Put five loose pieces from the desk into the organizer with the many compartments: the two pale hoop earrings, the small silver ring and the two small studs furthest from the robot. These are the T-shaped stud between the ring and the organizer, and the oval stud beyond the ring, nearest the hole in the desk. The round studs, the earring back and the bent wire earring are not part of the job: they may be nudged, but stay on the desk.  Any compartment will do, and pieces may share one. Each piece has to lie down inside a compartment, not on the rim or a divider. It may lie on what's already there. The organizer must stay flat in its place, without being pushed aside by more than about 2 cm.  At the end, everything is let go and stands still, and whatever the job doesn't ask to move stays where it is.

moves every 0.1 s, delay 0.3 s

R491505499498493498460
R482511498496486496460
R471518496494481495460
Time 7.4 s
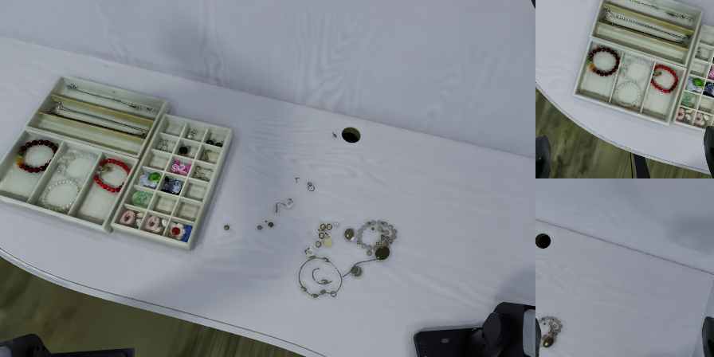C563 R591579327499589546600499504098 L411579315496590544600501507098

R465522494493480495465
R473517495495485496475
R473517495497486495491
R471517495497487495500
R466520494497486495500
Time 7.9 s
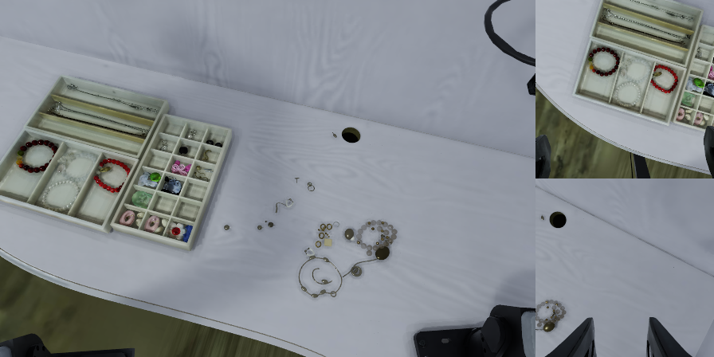C563 R581584326494592539597497522029 L411579315496590544600501507098

R466519495497486496500
R467520495497488496500
R467520496497488496500
R465522496497488496500
R465524497496488496500
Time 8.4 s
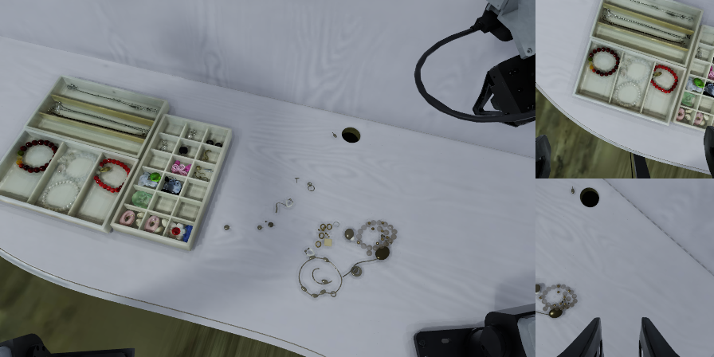C563 R568593323492594532590493543024 L411579315496590544600501507098

R466524497496489496500
R466524497496489496500
R465524496495489496500
R465524496495489496500
R465524496495488495500
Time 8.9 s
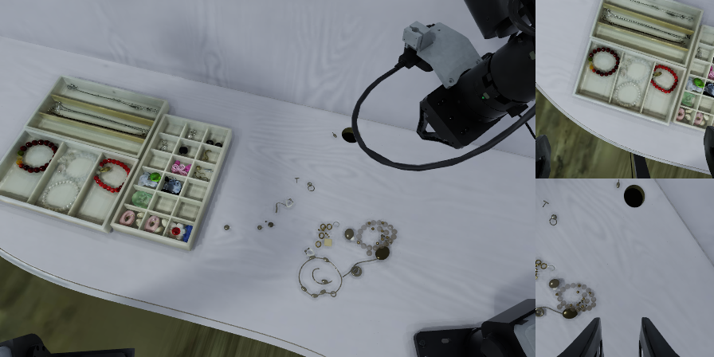C563 R552601321491596526579492561024 L411579315496590544600501507098

R465524495496488495500
R466523495496488495500
R465523495496487496500
R465523496496487496500
R464521497496486496500
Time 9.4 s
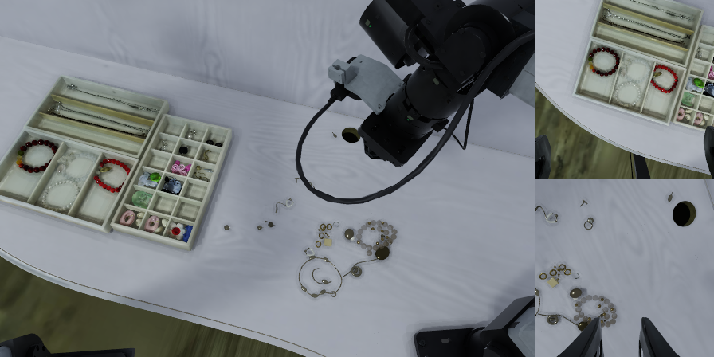C563 R537611320492598518566492575024 L411579315496590544600501507098

R464521497496485497500
R465523497496485497500
R467524496496485497500
R470528496495484497500
R475528496495484497500
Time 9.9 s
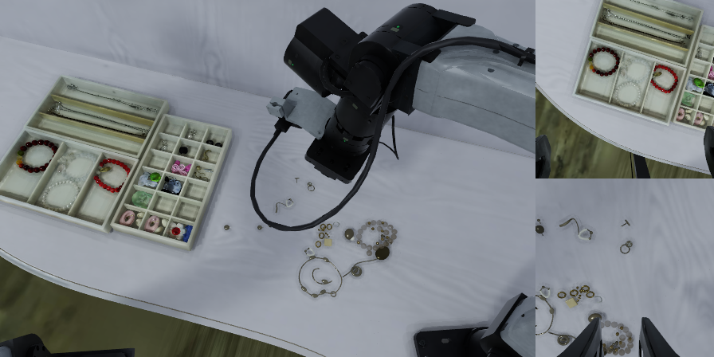C563 R523622318495599511552493585024 L411579315496590544600501507098

R480525496495485497500
R485517496496488498500
R489513496496488499500
R492512496496489499500
R494513496496489498500
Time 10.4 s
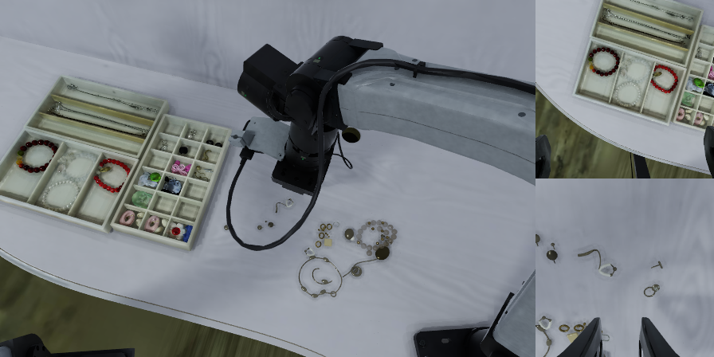C563 R514634318499600505536495593024 L411579315496590544600501507098

R495513495496490498500
R496512495496491498500
R496507495496493499500
R497508494496495499500
R498508494496496499500
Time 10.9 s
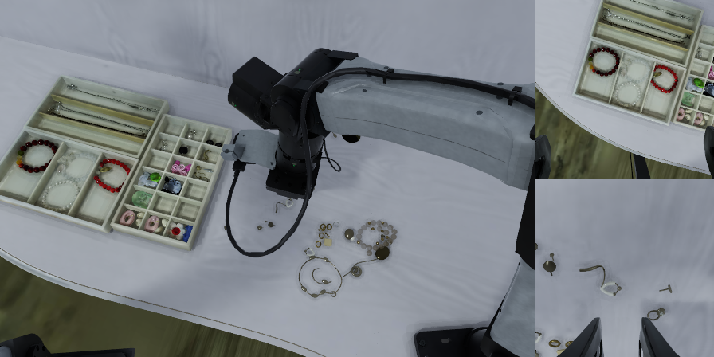C563 R512639318500600503526497597024 L411579315496590544600501507098

R498510494497497499500
R499509494497497499500
R501508493496498498500
R503507491496498498500
R503507491496498497500
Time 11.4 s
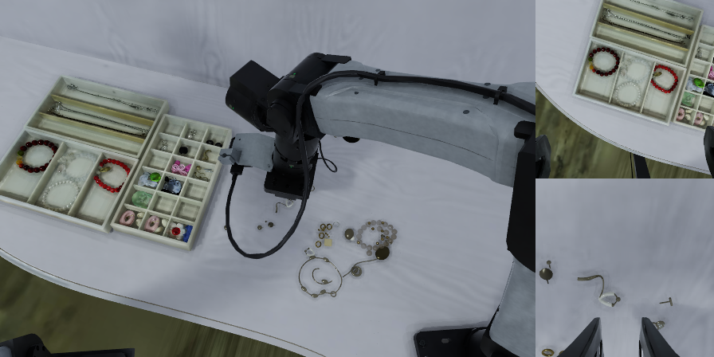C563 R510641318500600503522497597024 L411579315496590544600501507098

R503507491496498498500
R503506491496498498500
R503505491496499498500
R503504493497499498500
R503502495497499498500
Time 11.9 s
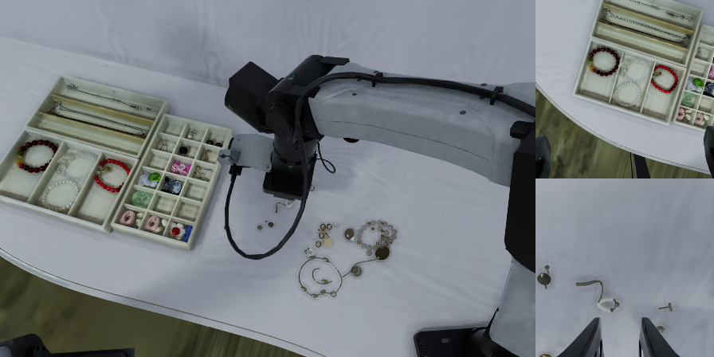C563 R510642318499600503521497598024 L411579315496590544600501507098

R503501497
R503500498
hold
R500498501
R499498502
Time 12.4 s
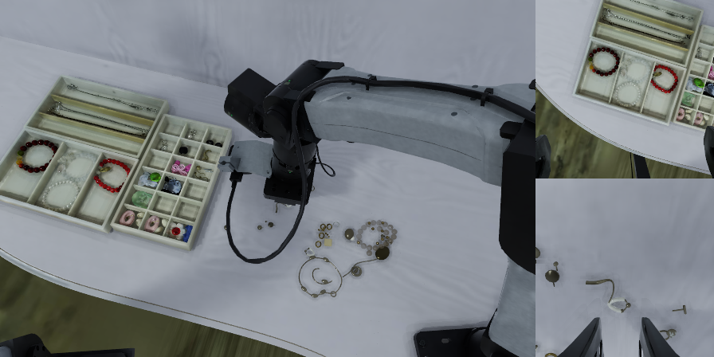C563 R511643316501600500520500598024 L411579315496590544600501507098

R499498502
R499498502
R499498502
R499498502
R499498502
R499498502
R499498502
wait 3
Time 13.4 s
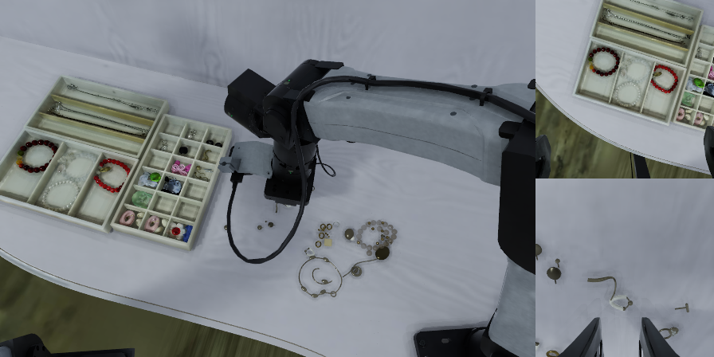C563 R511643316501600499520501598024 L411579315496590544600501507098

hold
R501504499
R502509499
R503512498
R503515498
R502513499
R501512500
R501513500
R501513499
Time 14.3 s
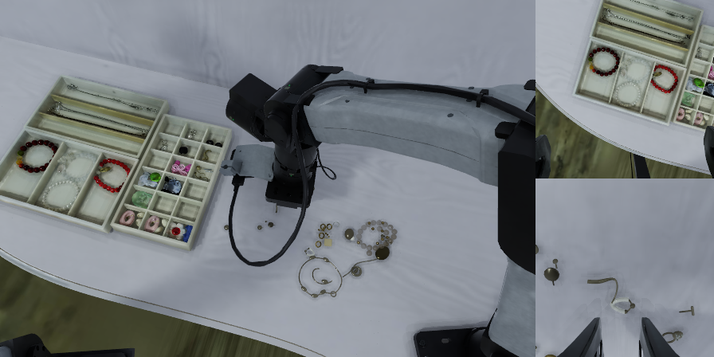C563 R511645316502600499520501598024 L411579315496590544600501507098

R501513500
R501513500
R501514499
R502515498
R502513499
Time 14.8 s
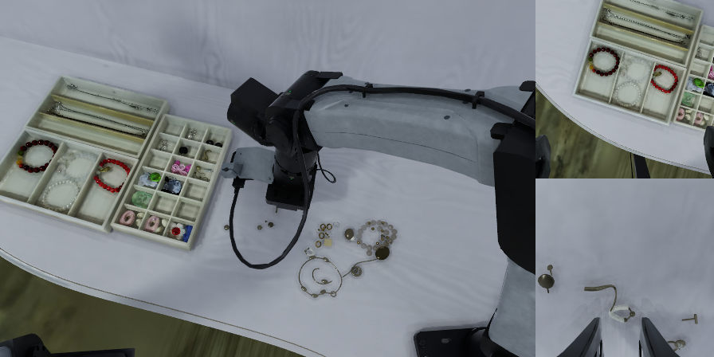C563 R511647316501600500519500598024 L411579315496590544600501507098

R502510499
R501509499
R501508499
R502508499
R502507499
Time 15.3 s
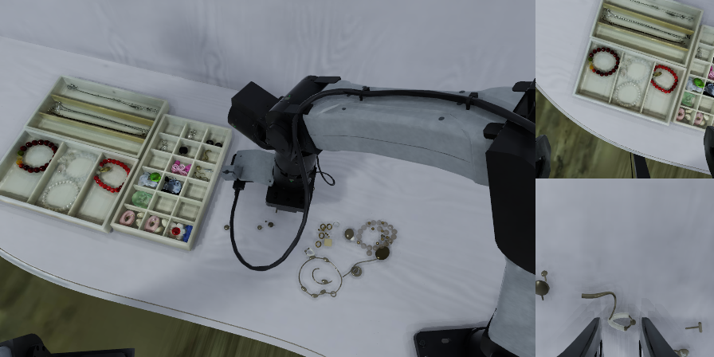C563 R511649316501600500519500598024 L411579315496590544600501507098

R501505499
R500502500
hold
hold
R500501500501500500495
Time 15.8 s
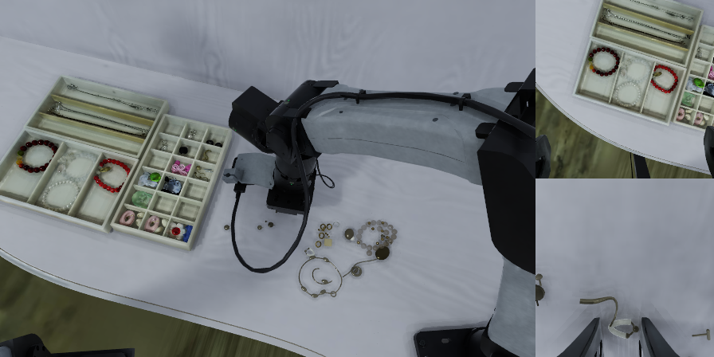C563 R512650315501600499519501598024 L411579315496590544600501507098

R500501500501500500495
R500501500500501500494
R501501499500501500494
R501501499500501500494
R501501499500501500494
R501501499500501500495
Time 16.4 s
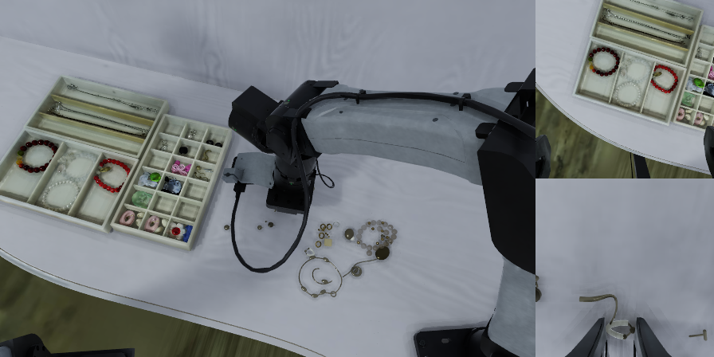C563 R512650316501600500519500598018 L411579315496590544600501507098

R501501499500501500495
R501501499500501500507
hold
hold
hold
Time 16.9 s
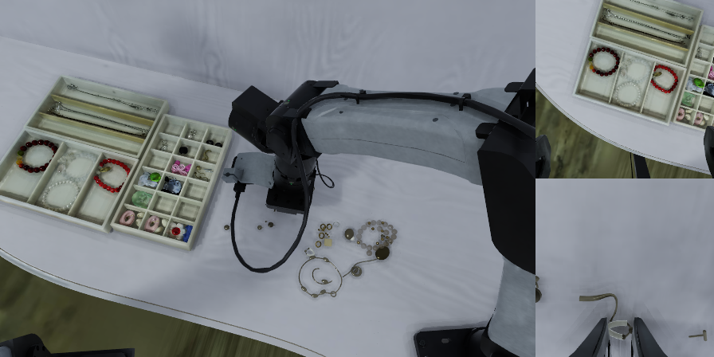C563 R512650316501600500519500598016 L411579315496590544600501507098

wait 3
R503499500
R506496500
R506491500
R507485500
R502473500500501501500
R498461499500502502500
R482451498501502505500
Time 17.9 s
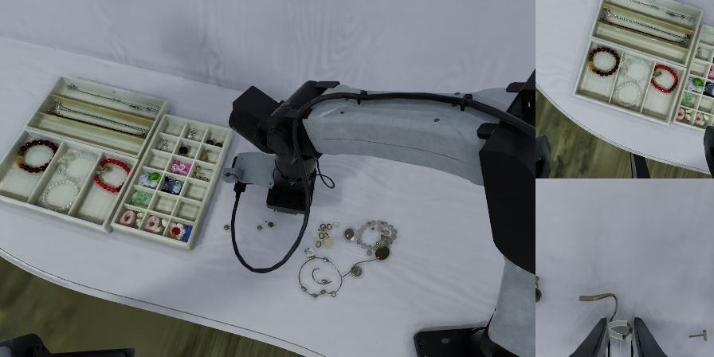C563 R512650316501600500519500598016 L411579315496590544600501507098

R467445497502503507500
R459454493502504507500
R456466487501503506500
R462482485499504503500
R465493486497505501500
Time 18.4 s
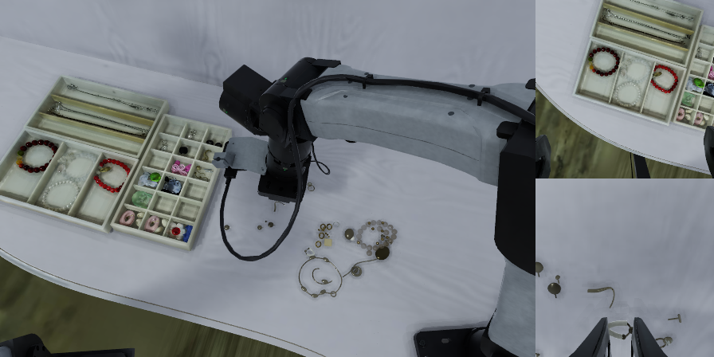C563 R506640318497600502521499598016 L411579315496590544600501507098

R463494489498506501500
R463492490499505502500
R460491490500505504500
R462492490499505504500
R469493491499505503500
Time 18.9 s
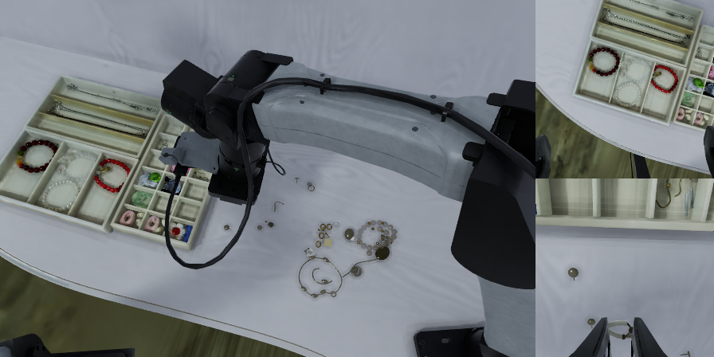C563 R488635314491599504522499598016 L411579315496590544600501507098

R474498492499505502500
R480501493499504502500
R481502494500504502500
R486499495500503502500
R489499497500502502500
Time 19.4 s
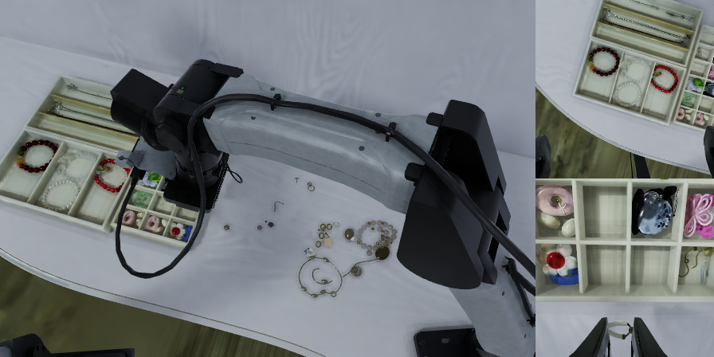C563 R474636312486599505525499597016 L411579315496590544600501507098

R491500499501502502500
R492501500501502503500
R492501500501502502500
R494503499
R495505498
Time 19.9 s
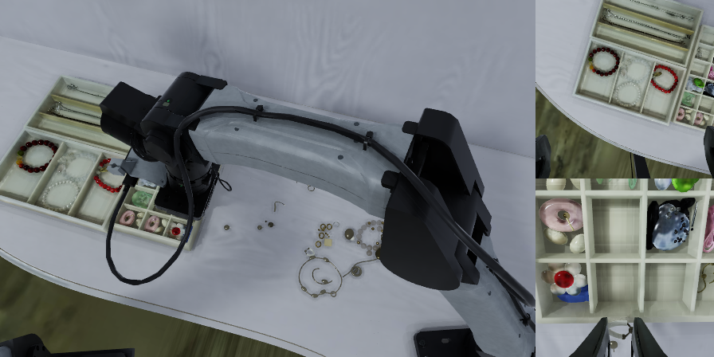C563 R471639311487599504526500596016 L411579315496590544600501507098

R496504498
R497504498
R496504498
R496502498
R497501498
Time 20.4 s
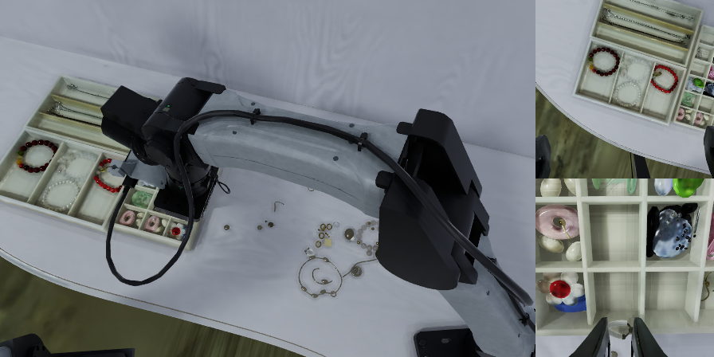C563 R471641311486599504527500596016 L411579315496590544600501507098

R497500497
R497500497
R497499498
R498499498
R498499498
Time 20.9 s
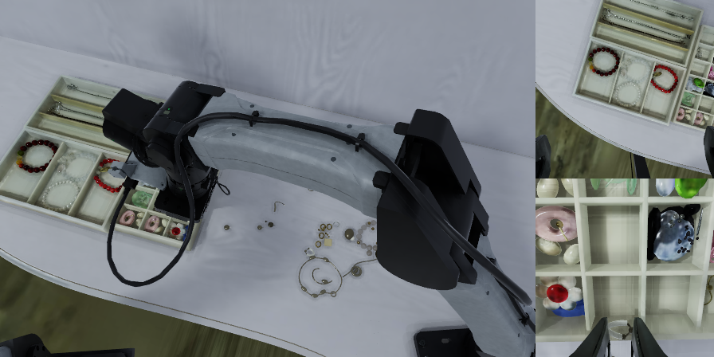C563 R470642311485599504527500596016 L411579315496590544600501507098

R498499499
hold
hold
R500498502
R500498502
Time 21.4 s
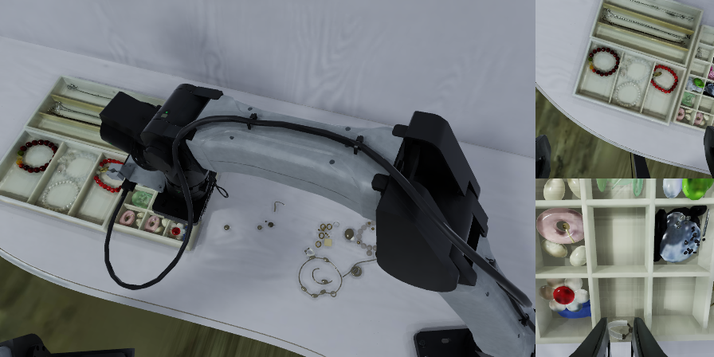C563 R470642310485599504528500596016 L411579315496590544600501507098

R499498501
R499498501
R499498501
R499498501
R499498501
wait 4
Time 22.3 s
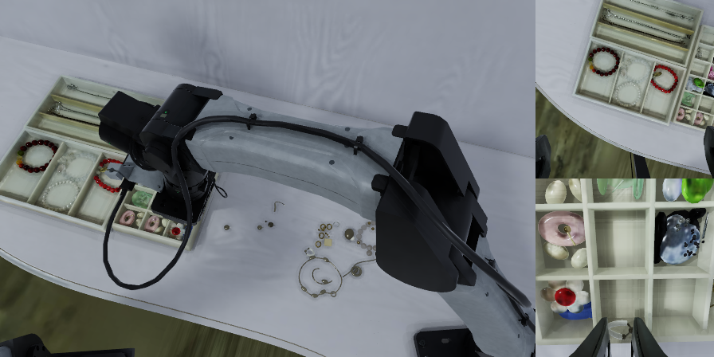C563 R469641310485599504528500596016 L411579315496590544600501507098

R499503500
R498505500
R498508500
R499510500
R499509500
R500510499
R502510498
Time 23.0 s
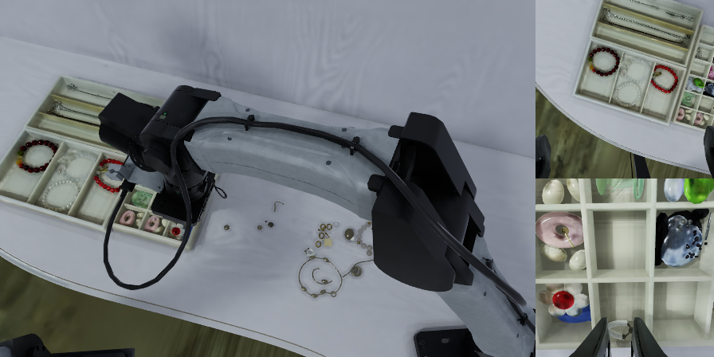C563 R469643310485599504528500596016 L411579315496590544600501507098

R503510498
R503509498499500499514
R503508498499500499506
R503507498
R503507498
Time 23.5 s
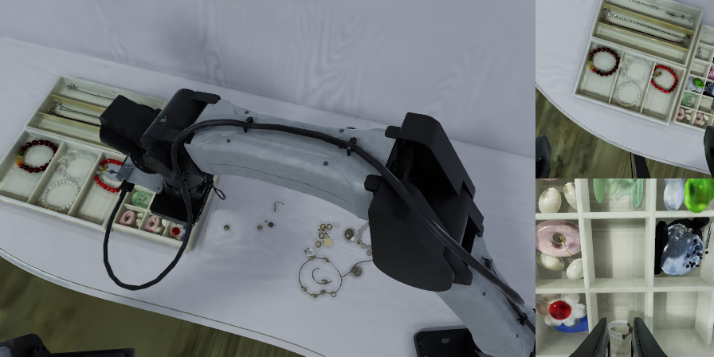C563 R468644311484599505528500596018 L411579315496590544600501507098

R504507498
R503506498
R502503499
hold
hold
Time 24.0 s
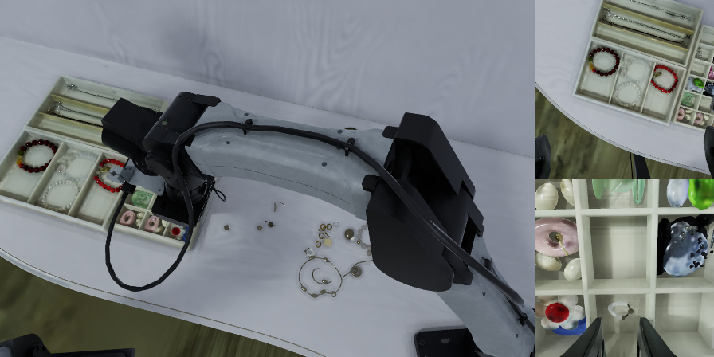C563 R469645310485599505528500596022 L411579315496590544600501507098

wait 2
R501490500
R500480500
R500468500
R499458501
R511463496499502499500
R524470492498505496500
R539479486497509494500
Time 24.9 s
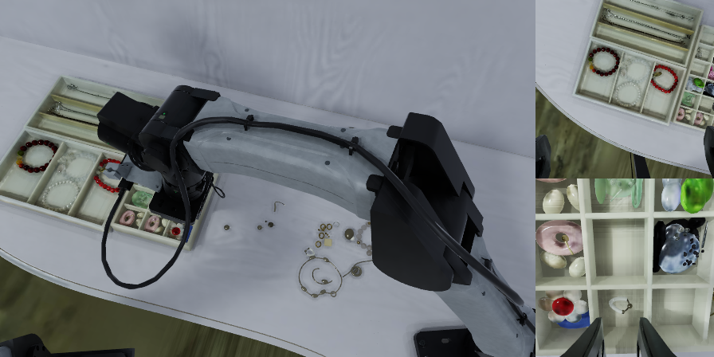C563 R468641311484598505528500596022 L411579315496590544600501507098

R546475485498511496500
R535472490500510500500
R531474493501510502500
R530482494502510502500
R535490494501510500500
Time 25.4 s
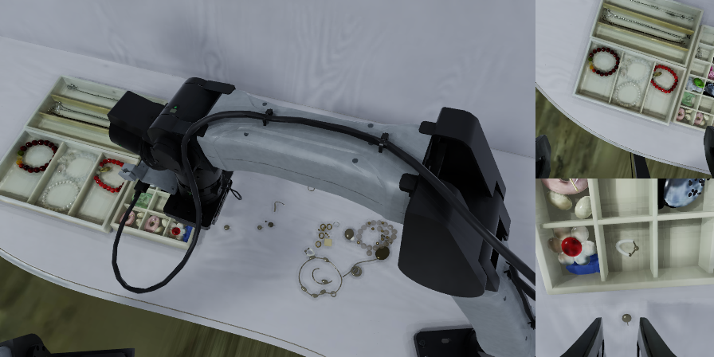C563 R479637306492600501534502594022 L411579315496590544600501507098

R536490495502511501500
R535489497502511502500
R533489497502510502500
R533491496502511502500
R534494495502511502500
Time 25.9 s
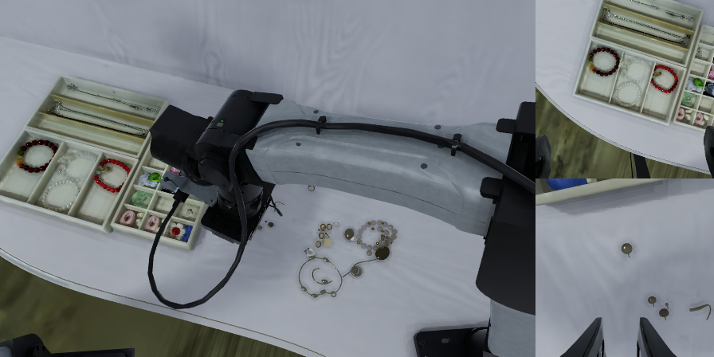C563 R493637300497600500544502590022 L411579315496590544600501507098

R531494495502511501500
R527495497502511501500
R522496500503510502500
R522499499502510501500
R515496501503508502500
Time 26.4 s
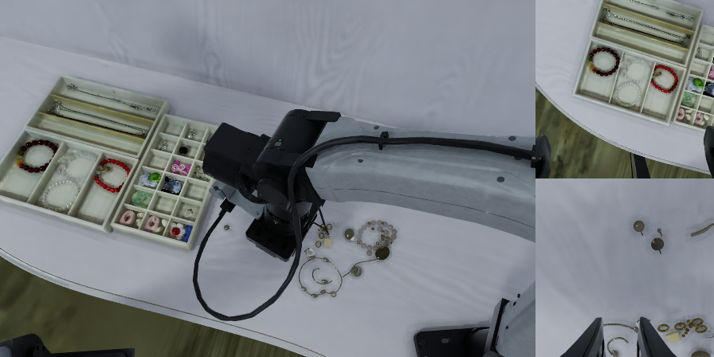C563 R508639295501600498554501584022 L411579315496590544600501507098

R509496503503506502500
R507496503503505503500
R508497503503505502500
R508497503503504502500
R505495504503504502500
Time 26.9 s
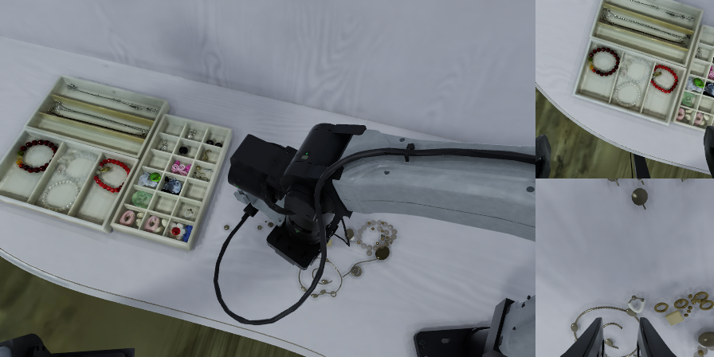C563 R515642293503600497561500579022 L411579315496590544600501507098

R504495504503503503500
R504496505503502503500
R504497504503502503500
R502495505503501503500
R500492505503501503500
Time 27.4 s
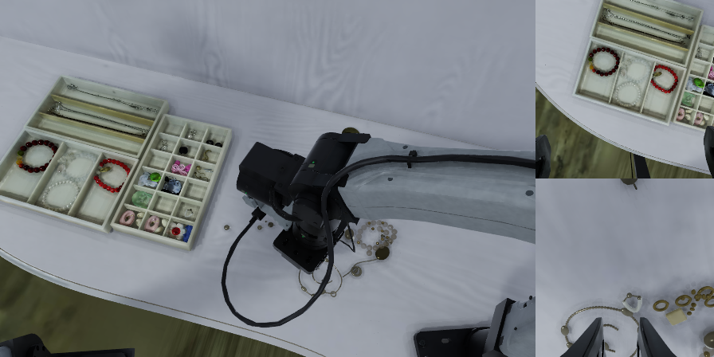C563 R518645292503600497563500577022 L411579315496590544600501507098

R500490505503501503500
R500490505503501503500
R501490505502501502500
R501490505502501502500
R501491504
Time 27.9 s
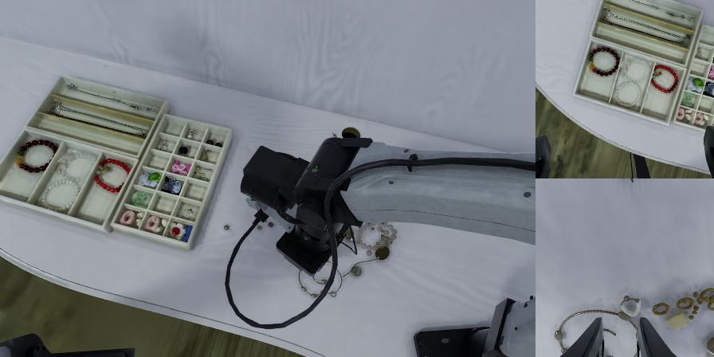C563 R519646292503600498564500577022 L411579315496590544600501507098

R501494502
R501497500
hold
hold
hold
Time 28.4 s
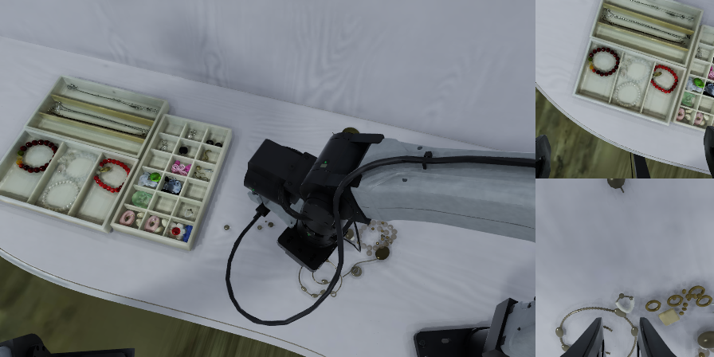C563 R519644293500600500565500576022 L411579315496590544600501507098

hold
hold
R498499501
R498499501
hold
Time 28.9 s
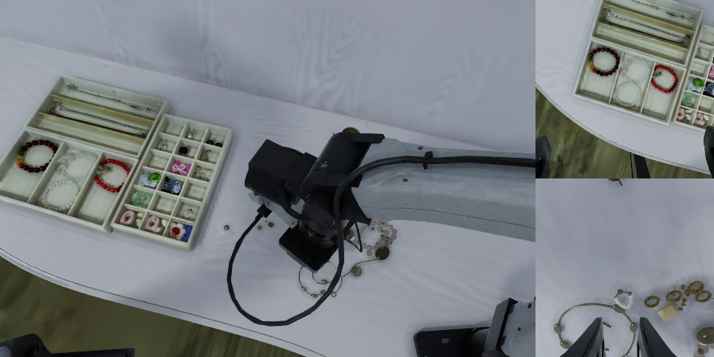C563 R519644293501600499565500576022 L411579315496590544600501507098

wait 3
R499505501
R498509501
R498511502
R498514502
R498515502
R499515501
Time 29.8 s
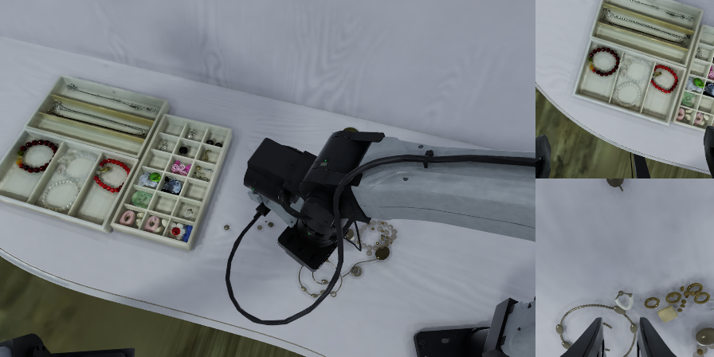C563 R519644294501600500565500576022 L411579315496590544600501507098

R500516500
R501516499
R502514499
R502512499
R502510499
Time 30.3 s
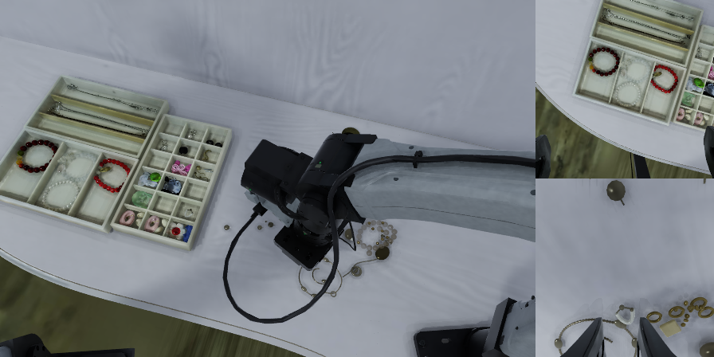C563 R517646294500600500565500576022 L411579315496590544600501507098

R503510498
R503510498
R503510498
R502508498
R501505499
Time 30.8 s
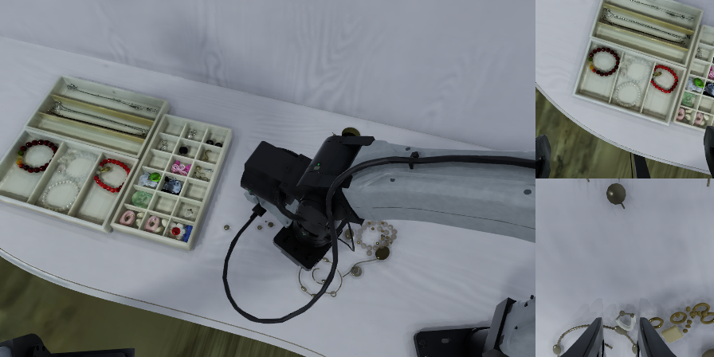C563 R517647294500600500565500576022 L411579315496590544600501507098

hold
hold
hold
hold
hold
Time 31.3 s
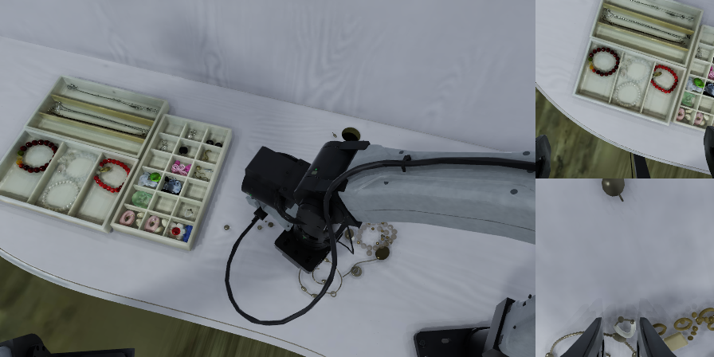C563 R518649294501600500565500576022 L411579315496590544600501507098

R502502499
R502503498
R502504499
R500504500
R499502501
R499501501
hold
